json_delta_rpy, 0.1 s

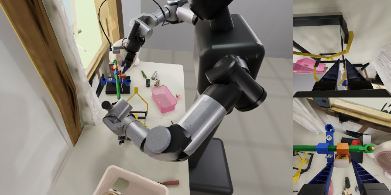R 465 -206 196, 46 15 -87, 33 -95 1, 57. L 395 77 58, 5 -49 -87, 99 11 0, 20. Camera 215 637 828, 8 -70 -71, -99 -12 1

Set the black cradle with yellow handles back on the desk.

{"left": {"position": {"x": -5.5, "y": 1.4, "z": 7.4}, "grip": 0.22}}
